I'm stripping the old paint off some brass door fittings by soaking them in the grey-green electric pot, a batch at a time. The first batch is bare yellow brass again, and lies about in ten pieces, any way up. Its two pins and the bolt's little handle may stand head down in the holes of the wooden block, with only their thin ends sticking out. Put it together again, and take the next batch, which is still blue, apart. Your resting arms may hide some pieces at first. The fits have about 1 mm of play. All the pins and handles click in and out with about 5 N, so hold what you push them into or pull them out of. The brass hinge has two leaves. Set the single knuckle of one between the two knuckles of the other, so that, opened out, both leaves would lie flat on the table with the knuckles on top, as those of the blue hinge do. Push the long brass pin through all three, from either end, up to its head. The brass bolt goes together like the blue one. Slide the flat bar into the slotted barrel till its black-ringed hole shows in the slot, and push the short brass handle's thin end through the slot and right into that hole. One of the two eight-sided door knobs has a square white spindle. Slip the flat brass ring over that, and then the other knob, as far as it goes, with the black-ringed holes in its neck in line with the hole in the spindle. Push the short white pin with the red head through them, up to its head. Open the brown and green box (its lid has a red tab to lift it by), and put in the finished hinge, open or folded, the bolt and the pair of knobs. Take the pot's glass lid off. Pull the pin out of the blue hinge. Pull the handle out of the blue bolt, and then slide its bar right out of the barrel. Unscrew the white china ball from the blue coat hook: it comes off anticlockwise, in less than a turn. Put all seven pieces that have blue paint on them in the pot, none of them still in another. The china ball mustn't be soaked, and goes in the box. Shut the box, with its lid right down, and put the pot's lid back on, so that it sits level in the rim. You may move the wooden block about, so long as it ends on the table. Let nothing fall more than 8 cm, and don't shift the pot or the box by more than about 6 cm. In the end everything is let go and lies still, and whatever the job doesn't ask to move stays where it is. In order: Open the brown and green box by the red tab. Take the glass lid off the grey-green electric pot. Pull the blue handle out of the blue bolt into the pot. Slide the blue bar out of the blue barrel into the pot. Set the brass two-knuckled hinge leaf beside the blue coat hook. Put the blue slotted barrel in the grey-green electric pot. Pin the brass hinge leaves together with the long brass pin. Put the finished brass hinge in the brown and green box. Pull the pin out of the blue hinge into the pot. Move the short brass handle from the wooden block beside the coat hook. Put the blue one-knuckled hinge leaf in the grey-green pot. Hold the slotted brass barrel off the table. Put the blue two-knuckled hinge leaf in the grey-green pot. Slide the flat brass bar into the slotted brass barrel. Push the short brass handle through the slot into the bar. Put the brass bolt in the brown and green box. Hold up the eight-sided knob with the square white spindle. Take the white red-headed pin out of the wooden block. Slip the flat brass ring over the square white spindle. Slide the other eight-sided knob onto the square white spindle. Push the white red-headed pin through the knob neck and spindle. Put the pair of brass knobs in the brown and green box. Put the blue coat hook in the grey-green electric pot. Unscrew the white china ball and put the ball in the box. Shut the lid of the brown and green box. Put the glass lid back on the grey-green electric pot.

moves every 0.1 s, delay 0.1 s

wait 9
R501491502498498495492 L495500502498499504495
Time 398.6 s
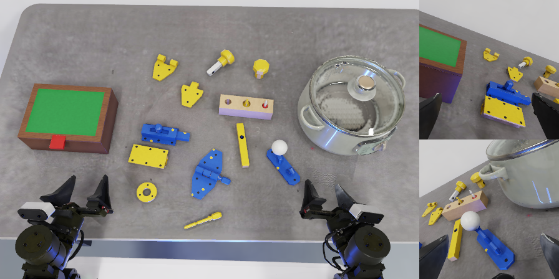C566 R566692309484529594588547501089 L435686310521520596592461488088

R502482505497496491492 L490500504495499509495
R503469511497493486485 L485498507493499513494
R504465516497491484489 L483496510493500516494
R502475512498493489494 L489497507496501511494
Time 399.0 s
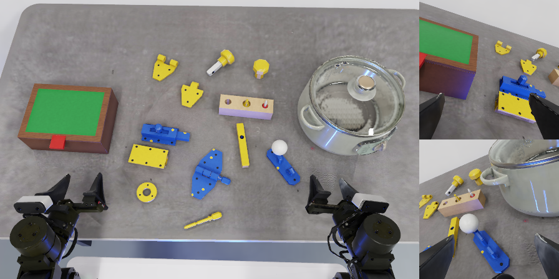C566 R568685311483536592593537502075 L430687311515531594595470495082

R504479515498493490490 L488497508496502511494
R507479520496492489490 L483499510494502511494
R508476521498492489494 L482498511494501511494
R509480523499491490500 L481499512495502511494
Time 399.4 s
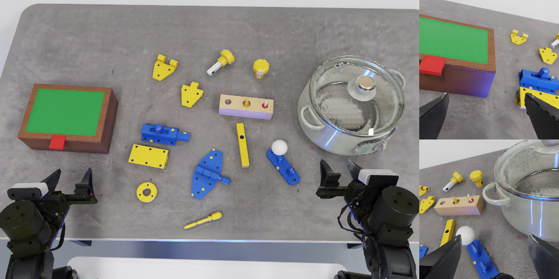C566 R570677318481543588597525509063 L424688315510541591598482497073

R513483526498491490500 L478501513494503510494
R514482529498491490500 L476502514494503510494
R516485529499491492500 L477503514495503509495
R519489529499491493500 L477505515495503507500
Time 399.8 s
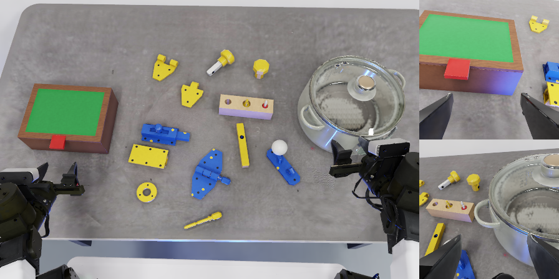C566 R575671327478548585597515517063 L416690318505550587600492498066

R521490529499491493500 L477506515496503506500
R512493518500494496500 L486502510498503505500
R514496516501494497500 L492503510500503503500
R520498521501493497500 L494505513500503502500
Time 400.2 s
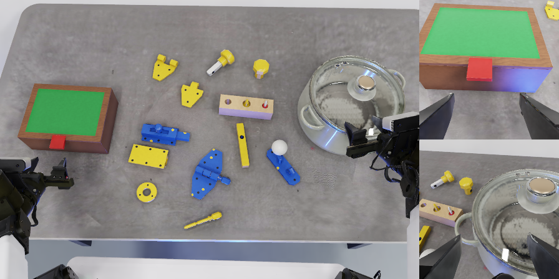C566 R583668337474551582596507526063 L408693323503556583600499497064

R526497527501493496500 L492507515499502502500
R514498517501495497500 L495502510
R513501514501495498500 L498498506
R514502516501495498500 L500498503
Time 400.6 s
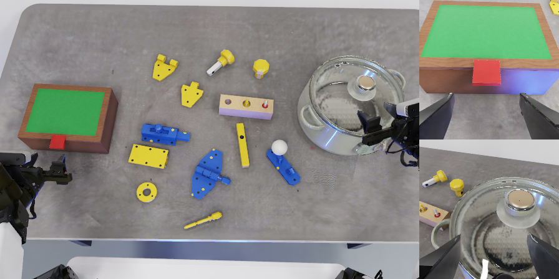C566 R591667345471551581595503532063 L406696326504558581600500495064

R516504518501496498500 L500498502
R512503515501496499500 L499499502
R508501510501497500500 L499499502
R504501509
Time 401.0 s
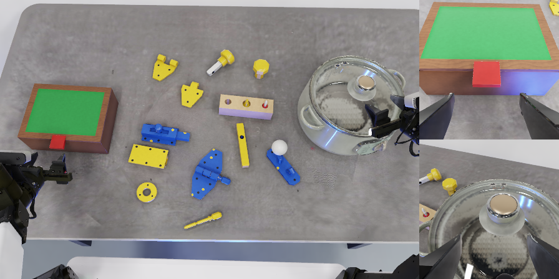C566 R596669350470551580594501535063 L406696327504558582600500495064

R501502509501498500500
R501503510
R500503509
R500502509
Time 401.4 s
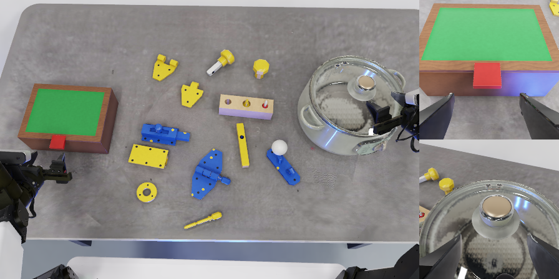C566 R598670353469551580593500536063 L405695327504558582600501495064

R500502509
R500503509500498500500
R500502506
R499501503
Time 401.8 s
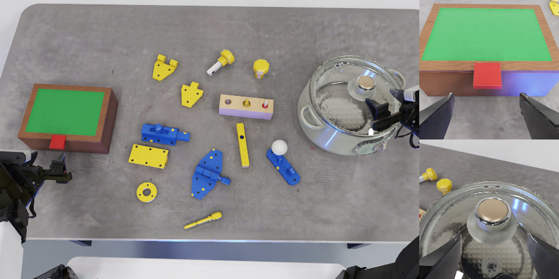C566 R599671356468551580593500537063 L405695327504558582600501495064

R499499502
R499499502
R498500501
R498501501
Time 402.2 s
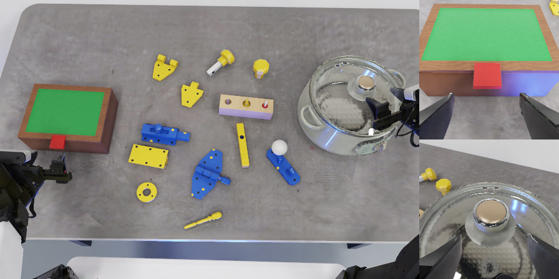C566 R599671356468551580593499538063 L405695327504557582600501495064

hold
hold
hold
hold
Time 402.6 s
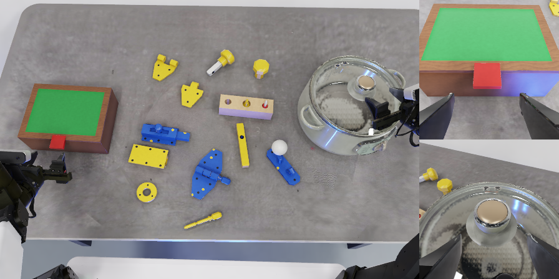C566 R598671356467551580592500538063 L405695327504557582600501495064

R496505509 L501504507
R492510516501499500500 L502507512
R493510518 L501507513
R498506514 L499506513501499500500
R500504510 L499506512
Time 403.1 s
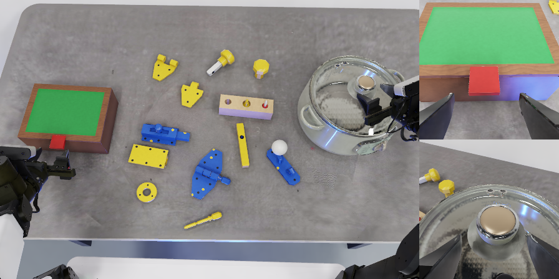C566 R595674361465550579591500541063 L406698331505558582600501493064

R500503507 L499505511
R501502506 L499504509
R502502504 L499503505
R502502505 L500503504
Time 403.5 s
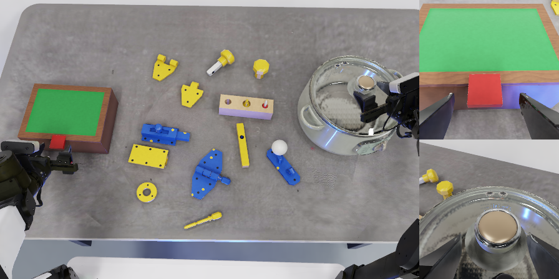C566 R594676363465550579592500540063 L406700335505557582600501493064

R500502506 L500504505
R500503507 L500505507
R500504507 L499504507
R502502505 L499502504
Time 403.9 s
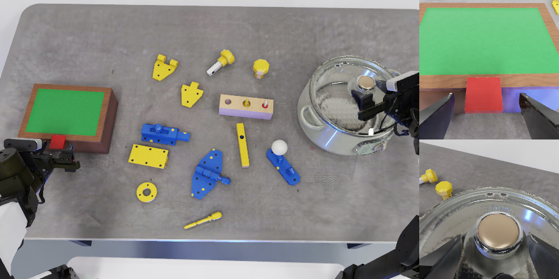C566 R594676365465550579591500540063 L407701336505557582600501493064

R502501503 L499501502
R503500502
R503500501500502499460 L499502500500499500495
R503500501500502499460 L499501500500499500495
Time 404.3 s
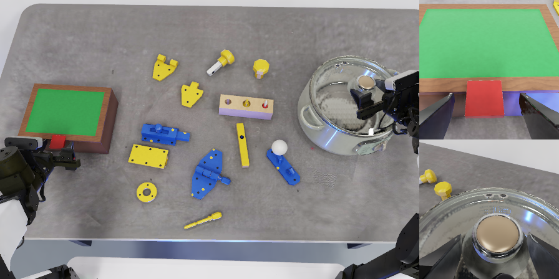C566 R594677366465550579592500540056 L407702337505557582600501493063

R502500501500501499460 L500501500500500500494
R501500500500501500460 L501501499500500499494
R501500500500501500460 L501501499500500499494
R501500501500501500460 L501501499500500500494
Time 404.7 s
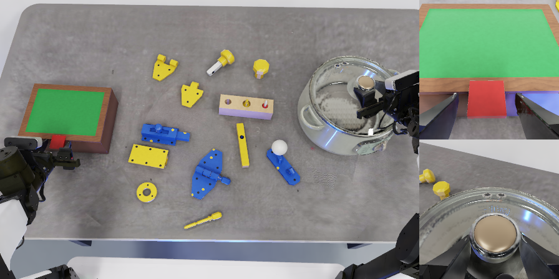C566 R594677366466550579592500540046 L406702338504557582600501494055

L501501499500500500494
L501501499500500500494
L500500500500500500494
L500500500500500500494
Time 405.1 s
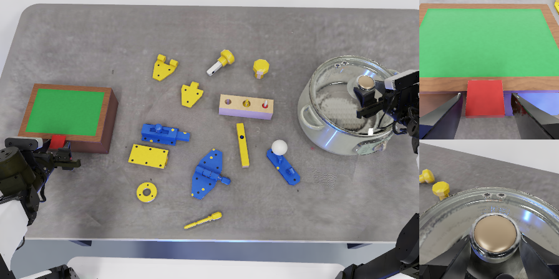C566 R594677366466550580592500539046 L407702337504557582600501494047

L500500500500500500494
L500500500500500500494
L500500500500500500494
L500500500500500500494
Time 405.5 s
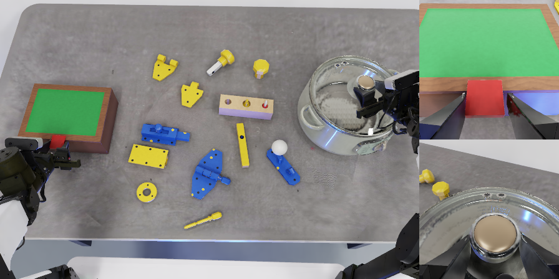C566 R594677366466550580592500539046 L407702337504557582600501494038

L500500500500500500494
L501500500500501499494
L502500500500501499494
L502500500500501499495
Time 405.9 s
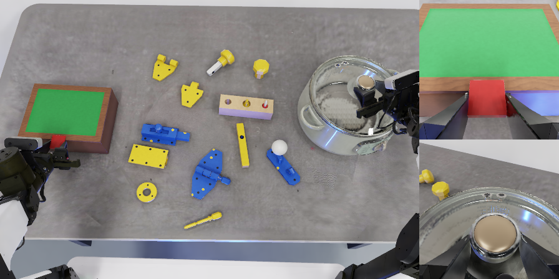C566 R594677366467550580592500539046 L406702337504557582600501495034

L502500500500501499495
L502500500500501500507
hold
hold
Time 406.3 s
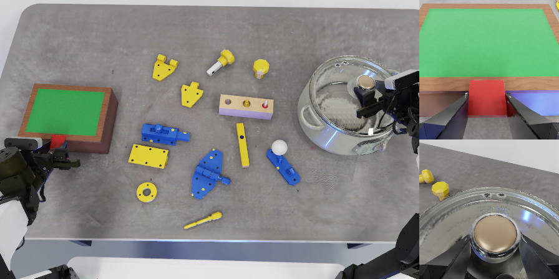C566 R594677366467550580592500539046 L406702337504557582600501494034

hold
R500495500 L501495500
R500489500 L501489500499501499500
R498483500 L501476503498500500500
R495478501501498500490 L501466505497500500500
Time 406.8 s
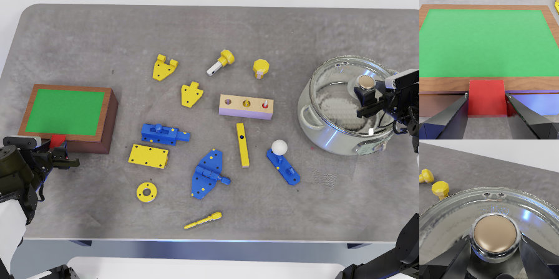C566 R594677366467552579592500538046 L406700337505558581600500494034

R483477507502495500490 L501460510
R470477513504491500490 L501459513498500501500
R473478512506491500490 L500472510
R469484511505490500490 L500475511
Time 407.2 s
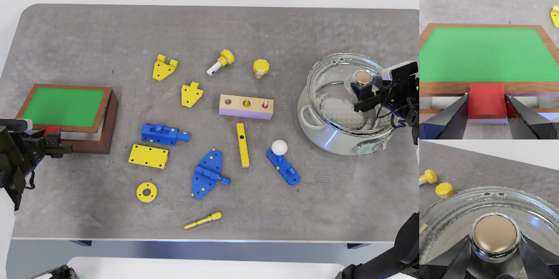C566 R590674368466554577592501540046 L407688340505563578600499495034

R464486512504489501490 L500476513500501501500
R458486515505488500490 L501470516
R468486510505490501490 L500477513
R470485509505491501490 L500479514502500502500
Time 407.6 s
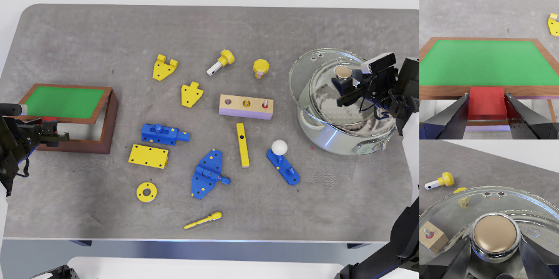C566 R580675371460555573588502547046 L407682342505565576600499495034

R466485510505490501490 L500477517501500502500
R457485512505488501490 L501472521501501502500
R464484508505490502490 L500479516
R467483506505491502490 L500481516
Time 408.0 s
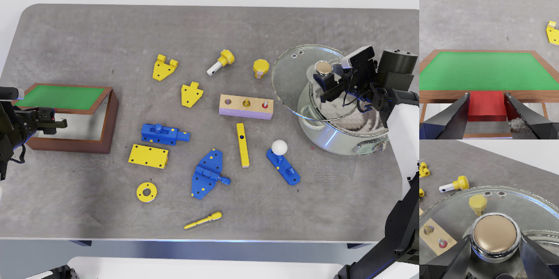C566 R567675375453555569583502556046 L407675347505567574600499494034

R463482507505490501490 L501479519501500502500
R457482508506489501490 L501475524
R465482505506490502490 L500482518
R467481504506491502490 L500485518501500501500
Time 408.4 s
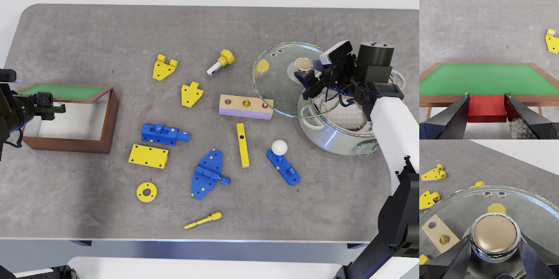C566 R555675377447556564578502563045 L408669353504568573600500494034

R463480505506490502490 L501483522
R455479504506489502490 L501481525500500501500
R464481501505490502490 L500487518
R467481500505491502490 L500489518
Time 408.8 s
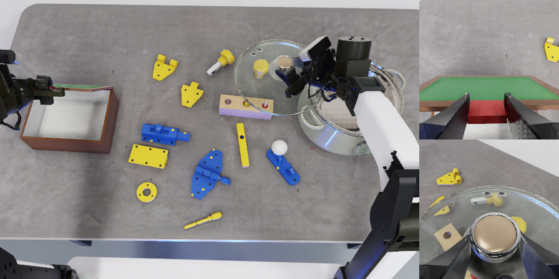C566 R543674378442555560573502569045 L408665359505570572600500494034

R464481500505491502490 L501488522500500502500
R456481500506489502490 L501486527
R463481498505490503490 L500491519
R466481497505491503490 L500493519500500501500
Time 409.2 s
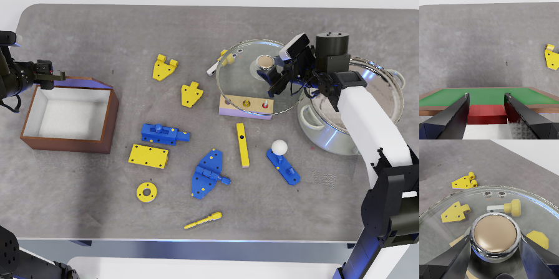C566 R532674377438556555567502574045 L409661366505571571600500493034

R463481496505491503490 L500492523499499501500
R457480496506489503490 L501492528
R464481495505490504490 L500495519499499501500
R466481494505491504490 L500497517
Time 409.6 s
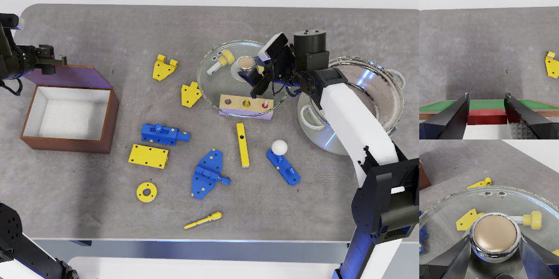C566 R522674377434556551562502578045 L409659372505572569600500493034

R463480493505491504490 L500497519
R457479491505489503490 L500497522500499501500
R464480491505490503490 L500498517
R467481490505491504490 L500500513
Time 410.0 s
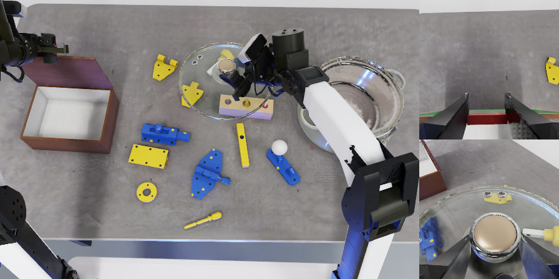C566 R508673374430556544555503584045 L410658379505573568600500493034

R465482490505491504490 L500500512500499502500
R459481488505490504490 L500500514
R466480489505491504490 L499500511
R467480488505491504490 L499501511500499501500
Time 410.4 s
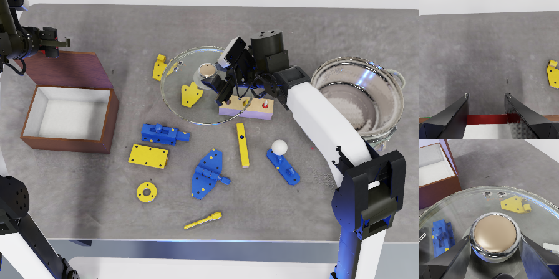C566 R497673370427556539548503588045 L410658382504574567600500493034

R465480487505491504490 L500501512
R460480484505490504490 L500501514499499501500
R467481485504491504490 L500501511
R469481484504491504490 L499501507
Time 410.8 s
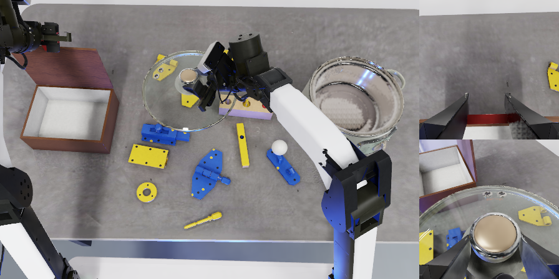C566 R486672365424556533541502591045 L410658385505575566600500493034

R467481484504491505490 L499501504
R462480481504491505490 L499501504
R468480483504492505490 L499501504
R470480482504491505490 L499501504501499501527
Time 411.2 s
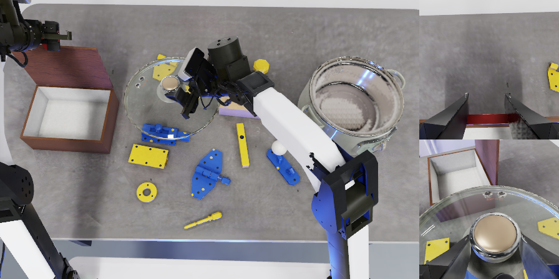C566 R476672360422556528535503594045 L410658386505575566600500493034

R469480481504491505490 L499501504501499501527
R465481478504491505490 L497501502500499502517
R470481480504492505490 L493502499
R471481479504491505490 L494501499
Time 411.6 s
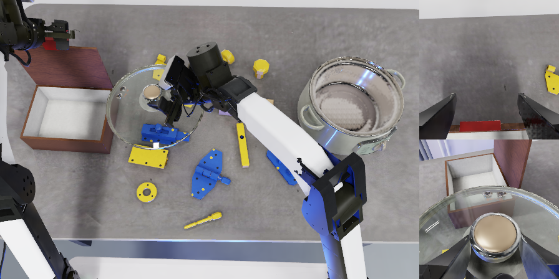C566 R467672355420556523530502596045 L412658387506574567600500492060

R470480479504491505490 L496500499
R467480476504491505490 L498500499
R472481477504492505490
R473481476503491505490
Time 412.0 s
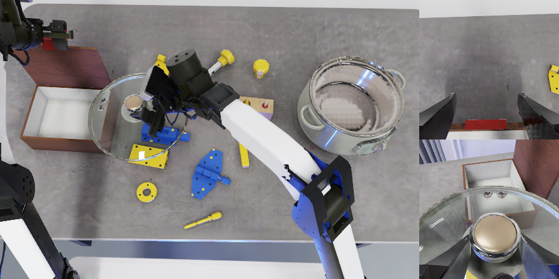C566 R458672347419556518523502597045 L410658387504574567600501493060

R472481476503492505490
R469481473504491506490
R475481476503492506490
R475484476503492506490
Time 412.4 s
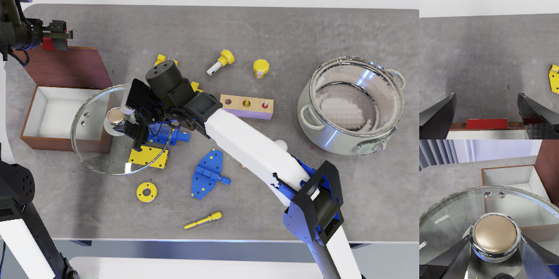C566 R449672339418556512516502599045 L410658387504575566600501494060

R474486475503492506490
R470488471503491506490
R476485476503492506490
R477488478504492507490
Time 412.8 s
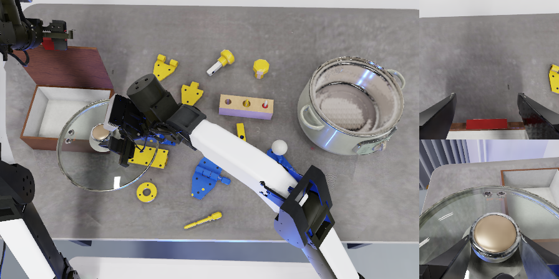C566 R441674330418556506509503600045 L410658387504575566600501494060

R477492478504492507490
R473497475504492507490
R479497476503492506490
R480499474502492506490
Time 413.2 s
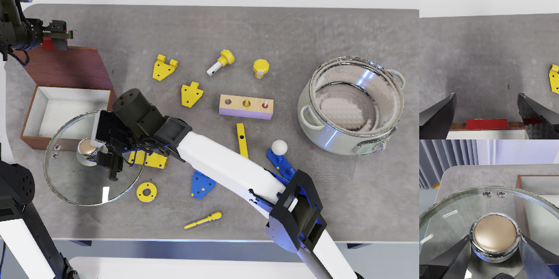C566 R434677323417555502503501600045 L410658387504575566600501493060

R479499475502493507490
R476502472503492507490
R480497476502493506490
R482499475502493506490
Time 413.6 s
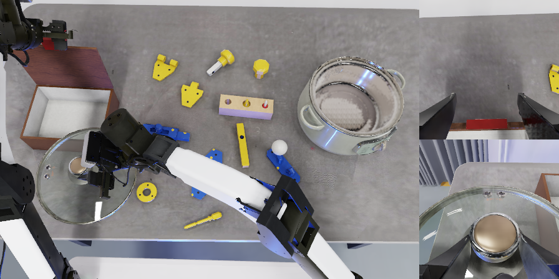C566 R428684315417555497498502600045 L410658387504575566600501493060

R482501476502493507490
R481504474502493507490
R483512474502493506490
R485516479502494506490
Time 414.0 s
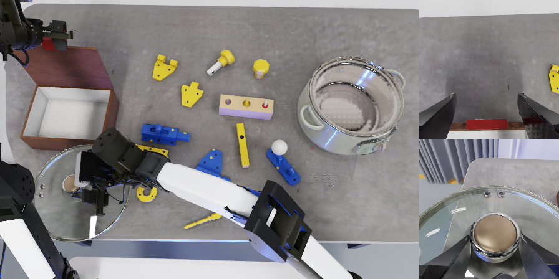C566 R423692305417555492491502600045 L410658387504575566600501493060

R488506489502495507490
R491505496502497507490
R492502498503497508490
R492503498503497507490
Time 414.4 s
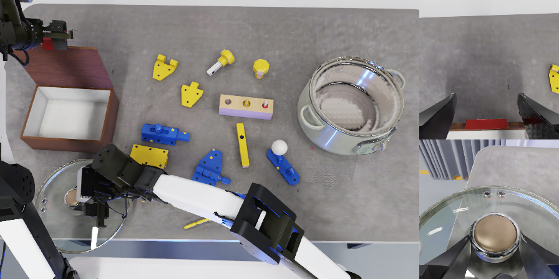C566 R421702301417555490489502599045 L410658387504575566600501493060

R493499498502497506490
R493496498502497506490
R493493498502497507490
R493494498502497507490
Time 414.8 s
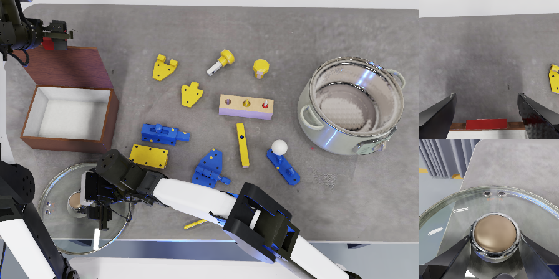C566 R421708301417555490489502599045 L410658387504575566600501493060

R494494498502497506490
R494493498502497506490
R494491498502497505490
R495494498502497505490
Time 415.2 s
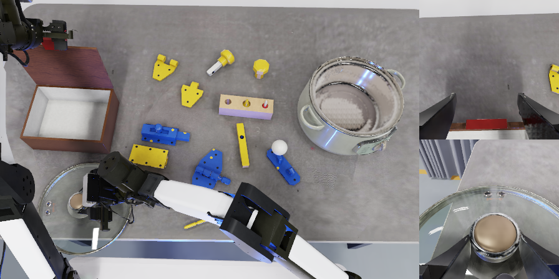C566 R421710301416554490489501599045 L410658387504575566600501493060

R496496497501497504490
R496497497501497504490
R497496497501497503490
R497495497501497503490
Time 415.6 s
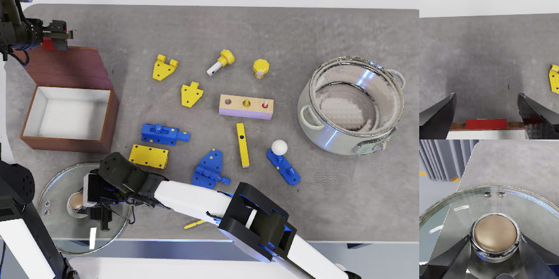C566 R420710301415552490489501599045 L410658387504575566600501493060

R497495497501497503520
R497495497501497503520
R497495497501497503518
R500500497
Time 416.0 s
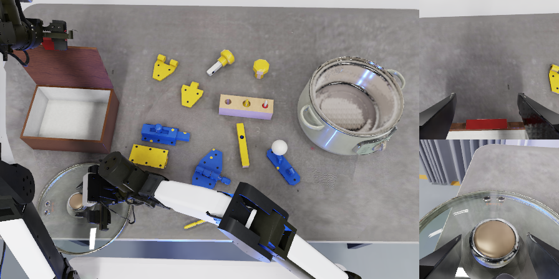C566 R420709301414550490488500599063 L410658387504575566600501493060

R500501498
hold
R501502499
R501503499
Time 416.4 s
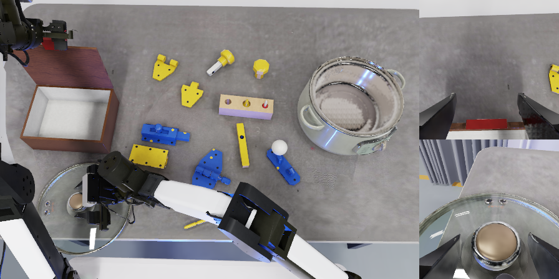C566 R419708301414549489487499599064 L410658387504575566600501493060

R501503499
R501502500
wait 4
R508497501 L500493493
R515493502 L500486487
R523484505 L503481482500503502500
R526475507 L506480481500506503500
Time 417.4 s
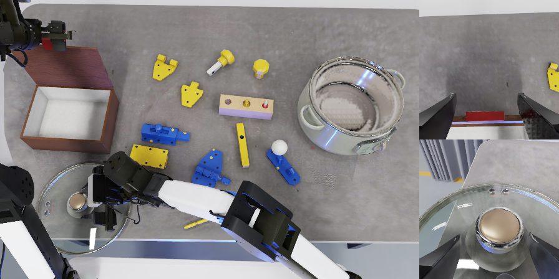C566 R424709301415552488486501599064 L410656384504575566600501493060

R529476509 L512486486500511506500
R530479511501501502500 L519491490500516508500
R528486520501503503495 L522494492500518509494
R525491527500504505495 L521493492501517509494
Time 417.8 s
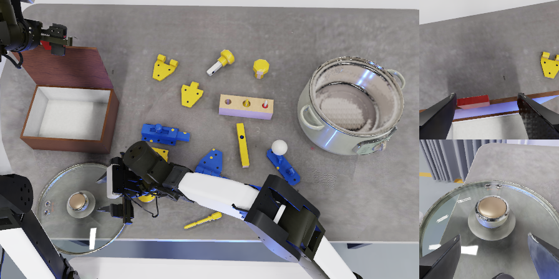C566 R435702304414550489488501599064 L415652380507576565597509479059

R519495525500504505500 L516493494501513507500
R517496525500504505490 L515493494501512506500
R517496527500504506490 L515493493501513506500
R520497532500505506494 L516492492502514506500
